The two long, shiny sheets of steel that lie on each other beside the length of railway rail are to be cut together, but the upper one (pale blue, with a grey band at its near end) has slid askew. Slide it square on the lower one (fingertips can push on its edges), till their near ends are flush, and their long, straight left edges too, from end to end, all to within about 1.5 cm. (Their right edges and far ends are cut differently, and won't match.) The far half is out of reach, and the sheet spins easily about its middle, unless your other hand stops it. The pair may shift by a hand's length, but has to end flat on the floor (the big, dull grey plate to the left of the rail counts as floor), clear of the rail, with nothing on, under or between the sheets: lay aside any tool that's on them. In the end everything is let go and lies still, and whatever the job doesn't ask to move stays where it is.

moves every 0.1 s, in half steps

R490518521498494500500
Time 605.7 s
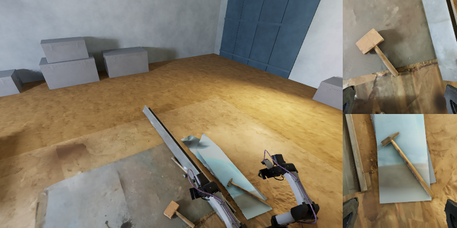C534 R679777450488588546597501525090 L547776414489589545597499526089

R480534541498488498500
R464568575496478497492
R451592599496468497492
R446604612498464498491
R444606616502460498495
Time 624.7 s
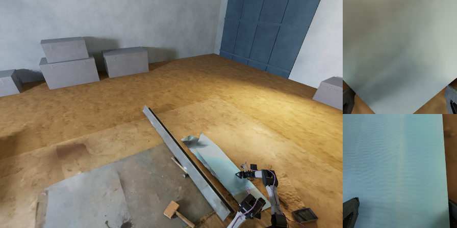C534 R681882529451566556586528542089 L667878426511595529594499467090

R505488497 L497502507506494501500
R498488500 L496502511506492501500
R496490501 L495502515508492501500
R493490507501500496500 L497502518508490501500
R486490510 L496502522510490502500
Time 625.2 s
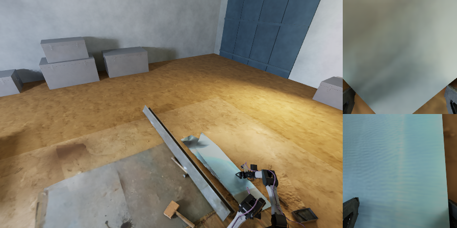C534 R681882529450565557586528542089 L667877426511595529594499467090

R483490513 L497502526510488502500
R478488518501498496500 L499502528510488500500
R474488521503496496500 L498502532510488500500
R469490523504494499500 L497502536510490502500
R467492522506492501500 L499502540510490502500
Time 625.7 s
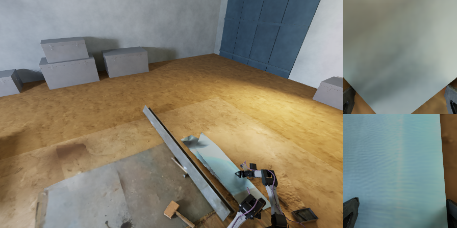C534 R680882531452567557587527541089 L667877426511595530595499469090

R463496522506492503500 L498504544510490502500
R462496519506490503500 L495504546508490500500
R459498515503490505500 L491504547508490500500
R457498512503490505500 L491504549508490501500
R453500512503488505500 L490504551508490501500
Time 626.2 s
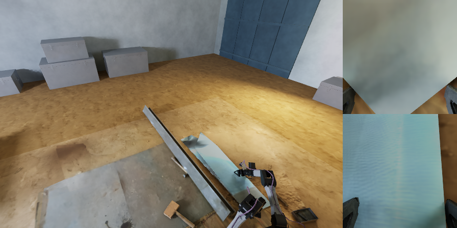C534 R679881535452565559587525543089 L668877428510595531595499470090

R453500512503488505500 L490504551508490501500
R449502511501488506500 L488504551508490501500
R450502509501488506500 L486504550508490501500
R448502507499488506500 L486504550508490501500
R451502501499488506500 L487504546508490501500
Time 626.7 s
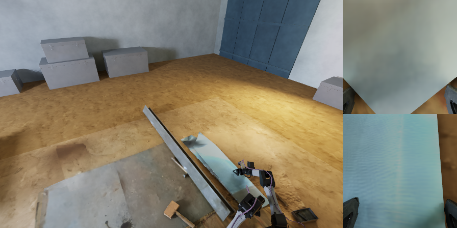C534 R677881539451563560586524545089 L668878430510595531596499471090

R451504501499488506500 L487504546508490501500
R449504501499488506500 L487504548510490502500
R451504499499488506500 L487504546510492502500
R450504497499488508500 L485504546509492504500
R450504497499488508500 L485504546507492503500
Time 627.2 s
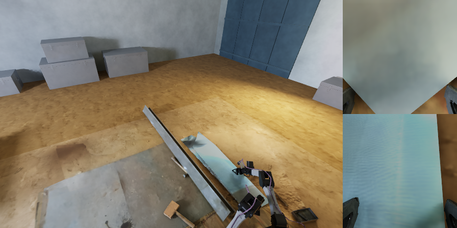C534 R675880540451563560586523546089 L668878432510595531596499472090

R452504495497488507500 L486504544507492503500
R452506493497488506500 L486504542510492502500
R455506490497488506500 L486504540510492502500
R456506488497488506500 L487504538510492502500
R456506488497488506500 L487504538510492502500
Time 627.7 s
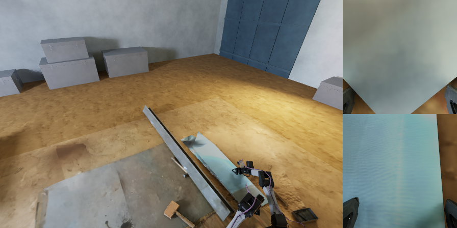C534 R675880541450562560585523547089 L668878432510595530596499472090

R456506488497488507500 L489502539510492502500
R457506488497490507500 L489502537510492502500
R464508485495490507500 L490502531510494502500
R473510483493492507500 L493502525510494502500
R479510482493494505500 L494502521508496501500
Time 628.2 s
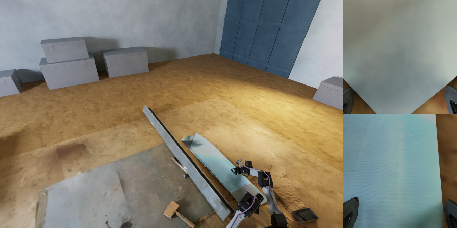C534 R672880542449561561584522549090 L667878434509595531597499474090

R483512483491494504500 L494502521508496501500
R483512483491494504500 L494502521508496501500
R483512483491494504500 L494502521508496501500
R483512483493494505500 L494502521508496501500
R483510483493494505500 L494502521508496501500
R483510483493494505500 L494502521508496501500
R485510485493494505500 L494502521508496501500
R485510485495494505500 L494502521508496501500
R485508485495494505500 L494502521508496501500
R485508485495496505500 L494502521508496501500
R485510485495496505500 L494502521508496501500
R480512486495496505500 L494502523508498501500
R476514487495498507500 L491502527508502500500
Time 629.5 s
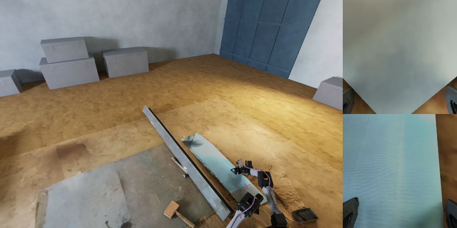C534 R672880542449561560584523549090 L667878434509595531597499474090

R471514491497498507500 L491502529508504500500
R467516494499500508500 L488502530509508498500
R469516494499502508500 L488502530509508498500
R472516495499504508500 L490500531509510498500
R477518494497504507500 L491500527509508498500
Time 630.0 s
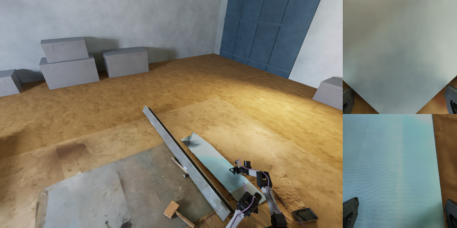C534 R667879543447558562583523550090 L666878436511595529596497471090

R483518495495504505500 L493500527509508498500
R489518492495504503500 L493500525509506498500
R489520492495504503500 L494498523509504498500
R490520490495504503500 L494498523511502498500
R490520490496502501500 L494498523511502498500
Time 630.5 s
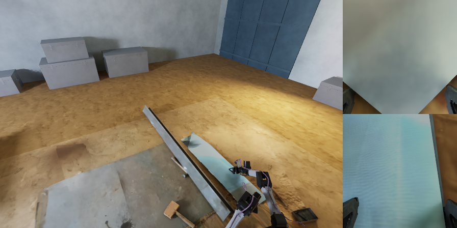C534 R667879544447557563584525549090 L666878436513595529595497468090

R490520490 L494498523511500498500
R490520490 L494498523510500500500
R492520490 L494498523510500500500
R492520490 L494498523511500498500
R492520490 L494498523511500498500
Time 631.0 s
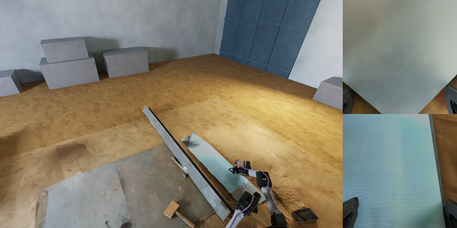C534 R667879544447556563584525549090 L666878436513595529595497468090

R492520490494502499500 L492498523510500500500
R492520490494502499500 L494498521510500500500
R492520490494500499500 L494498523511500498500
R492520488494500499500 L494498523511500498500
R492520488492500499500 L488498520510500500500
R492520488492500499500 L485498517511500498500
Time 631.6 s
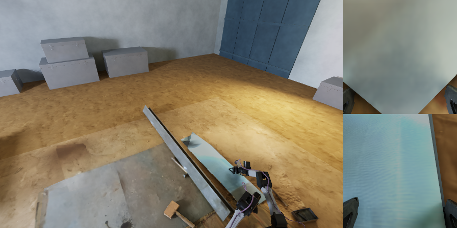C534 R667879544447555564584525549090 L666878436513595529595497468090

R492520488492500499500 L481498515510500500500
R492520488492500499500 L479498512508500500500
R492520488492500499500 L481498513506500501500
R494520489492500499500 L481498513506498501500
R494520489492500499500 L481498513506498501500
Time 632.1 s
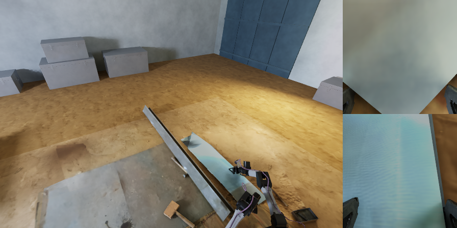C534 R667879544447555564584525549090 L666878436515594530594496467090

R492520488492500499500 L481498513
R494518491494500499500 L481498513
R494518491494500499500 L481498513
R494518489492500499500 L481498513
R494518489492500499500 L481498513
R492520488492500499500 L481498513
R494518491494500499500 L481498513
R494518491494500499500 L481498513
R494518491494500499500 L481498513
R492520488492500499500 L481498513
R494518491492500499500 L476498510
R494520489492500499500 L472498507
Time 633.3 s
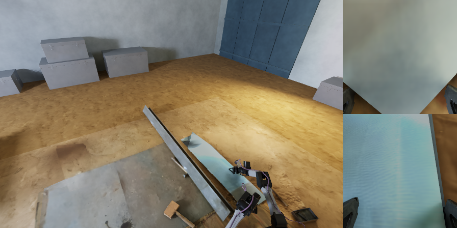C534 R667879544447555564584525549090 L666879436515594531594496467090

R494518491494500499500 L470498507
R494518491 L467498504
R494518491494500499500 L469498504501496504500
R494520489492500499500 L469498504501496506500
R494518489492500499500 L469496504500496508500
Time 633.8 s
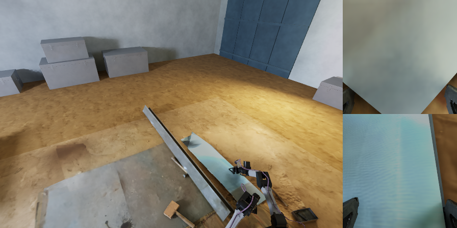C534 R667879544447555564584525549090 L666879437517593532594494466090

R494520489492500499500 L469496504500496508500
R494518491494500499500 L469496504500496508500
R494518491494500499500 L469496504500496508500
R494518491494500499500 L469496504500496508500
R494518489492500499500 L469496504500496508500
R494520489492500499500 L469496504500496508500
R494520489492500499500 L469496504500496508500
R494518491494500499500 L469496504500496508500
R494518491494500499500 L469496504500496508500
R494518491494500499500 L469496504500496508500
R514510501495512495500 L469496504500496508500
R535504511498522491500 L469496504500496508500
R554494514496528489500 L469496504500496508500
R576482516496532487500 L469496504500496508500
R590462507494530487500 L475496493497500506500
R605442495492528488500 L483496483493504503500
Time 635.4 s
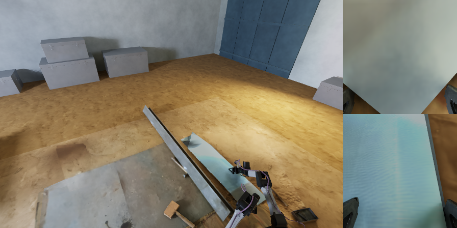C534 R667879543451557566587523544090 L666879437518593532594494466090

R611410482492526490500 L488486467491508504500
R616380479495522493500 L493476452487512504500
R615348475501520494500 L487434439489512506500
R611318482512518492500 L487392430489512506500
R612298490520518490500 L490336425491512504500
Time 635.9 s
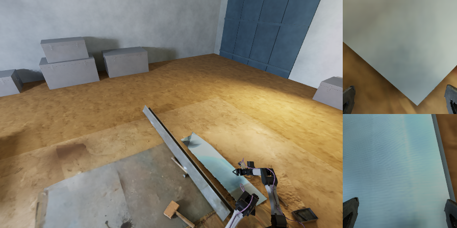C534 R671869527450567555586534538090 L658874432511595528594499466090

R616290499527518487500 L507290432496512497500
R617318508527520485500 L509304432495512495500
R612352511525520484500 L502340423493514497500
R602396521524518482500 L503412427488512500500
R595424526522518482500 L510456437486512501500
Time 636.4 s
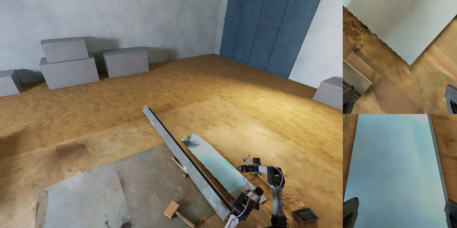C534 R675851522449565556586535538090 L655845428511594532594500465090

R593432534524518482500 L518476448488512498500
R592428540526520482500 L525476456491510494500
R593426544526520480500 L532474461492510490500
R593424546528520481500 L534472462494510491500
R585426544526518480500 L533472467494510489500
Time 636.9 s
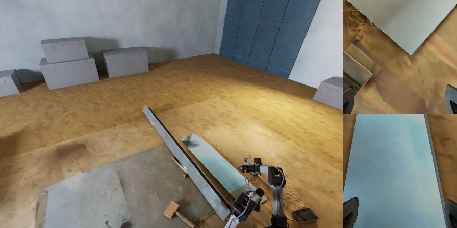C534 R678850521450565556586534537090 L655845425509596528593502463090

R568438539523516484500 L526472479496506489500
R537460529517510487500 L518478493498502489500
R511484518507504493500 L508488500
R499498508
R493502503
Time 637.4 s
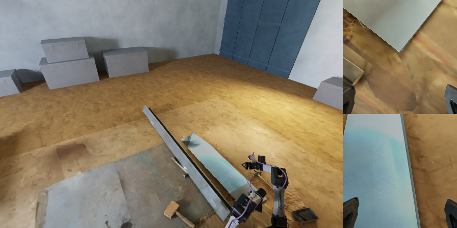C534 R688841527459562567591524534090 L658842422515595526592497460090

R492508499
R493510497
R497510495
R499510496
R501510496
R499510496
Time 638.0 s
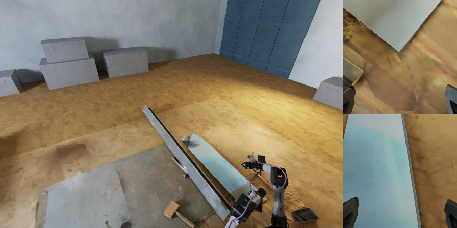C534 R687841527459562567591523534090 L658842422515595526592496460090

R499510496
R499510496
R499510496
R500508498
R500508498
R500508498 L498504500
R500506498
R500506498
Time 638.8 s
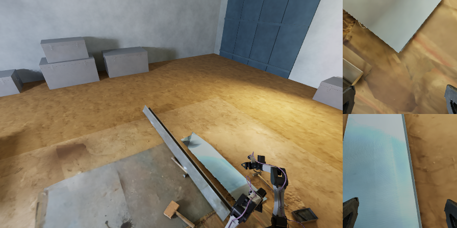C534 R687841527459562566591524534090 L659841422516595526592496460090

R500506498
R500504500
hold
hold
hold
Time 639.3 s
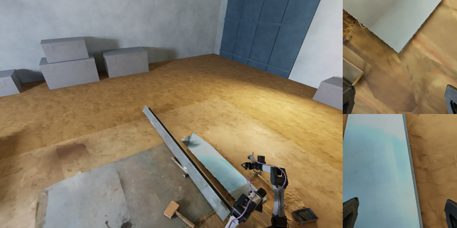C534 R687842526458563566591524534090 L659841422515595526592496460090

hold
hold
hold
hold
hold
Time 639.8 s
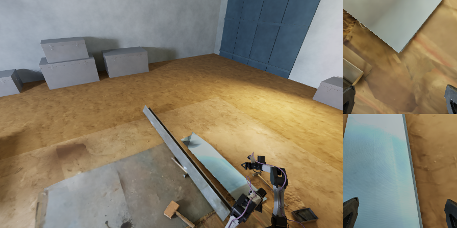C534 R687842526458563566591524534090 L659841422515595526592496460090

done
